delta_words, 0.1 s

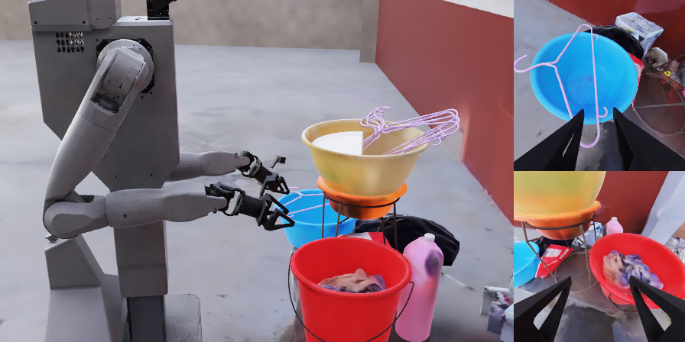R 90 713 1553, 93 35 13, 14 0 -99, 89. L 105 838 2070, 73 65 20, 40 -17 -90, 45. Camera 1090, 0 34 94, 100 0 0

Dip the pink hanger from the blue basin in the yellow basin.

R left 1 down 1 near 2 L right 9 down 13 away 5 tipnear 1 ccw 1 tipleft 2 open 1
